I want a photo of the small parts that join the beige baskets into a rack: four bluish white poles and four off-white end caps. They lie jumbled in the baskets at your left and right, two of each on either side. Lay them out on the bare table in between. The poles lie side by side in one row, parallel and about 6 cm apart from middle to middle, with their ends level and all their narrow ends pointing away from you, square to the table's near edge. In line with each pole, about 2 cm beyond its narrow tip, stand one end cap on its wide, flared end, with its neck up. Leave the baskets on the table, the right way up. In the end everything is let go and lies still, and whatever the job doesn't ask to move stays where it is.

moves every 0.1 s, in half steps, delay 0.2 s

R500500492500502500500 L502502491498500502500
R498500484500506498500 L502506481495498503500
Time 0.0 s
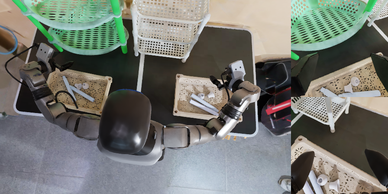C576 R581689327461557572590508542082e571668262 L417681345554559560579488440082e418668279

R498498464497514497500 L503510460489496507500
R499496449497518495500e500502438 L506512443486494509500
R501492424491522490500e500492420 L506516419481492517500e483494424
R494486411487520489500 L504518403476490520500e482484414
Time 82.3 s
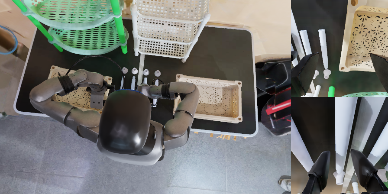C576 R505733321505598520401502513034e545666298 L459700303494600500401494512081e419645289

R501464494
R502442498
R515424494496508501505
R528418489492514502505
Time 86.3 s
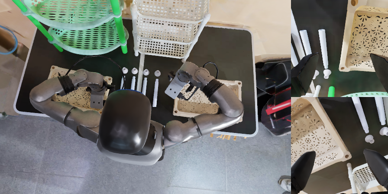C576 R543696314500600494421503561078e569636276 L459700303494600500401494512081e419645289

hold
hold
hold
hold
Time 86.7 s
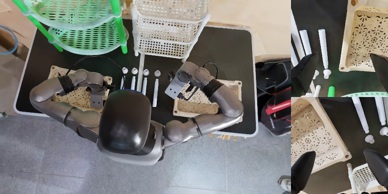C576 R543696314499600494421503561078e569636276 L459700303494600500401494512081e419645289

hold
hold
hold
hold
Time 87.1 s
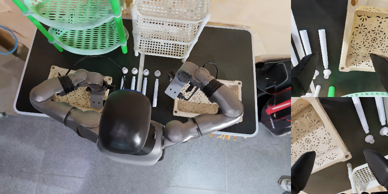C576 R543696314499600494421503561078e569636276 L459700303494600500401494512081e419645289

hold
hold
hold
hold
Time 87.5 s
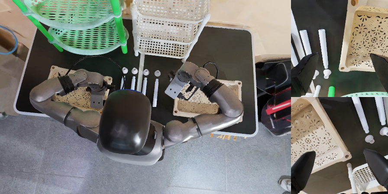C576 R543696314499600494421503561078e569636276 L459700303494600500401494512081e419645289

done
